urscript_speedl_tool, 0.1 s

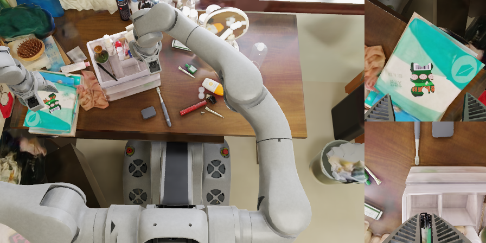R -118 1085 615, -10 95 28, -94 0 -34, 14. L -501 1149 488, -9 98 15, -87 0 -49, 101. Camera 1306, 1 95 32, 100 -1 0

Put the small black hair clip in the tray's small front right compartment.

speedl(in_tool([0.007, -0.004, 0.017, 0.00, 0.00, 0.00]), a=5) # right
rq_move(230) # right
speedl(in_tool([0.000, 0.000, 0.000, 0.00, 0.00, 0.00]), a=5) # left
rq_move(37) # left
